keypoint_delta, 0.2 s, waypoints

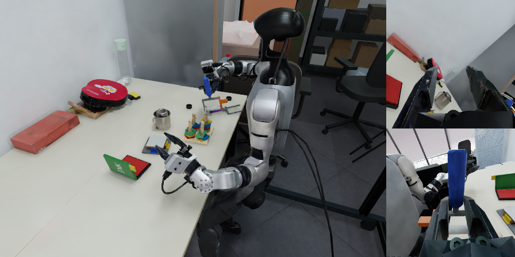R 62 409 835, -14 6 -99, -96 24 15, 20. L -88 444 573, -73 -39 56, 61 -74 29, 42. Camera 627, 0 57 82, 100 0 0

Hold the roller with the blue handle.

R500499500481507503519497497 L504495513553483523521452509
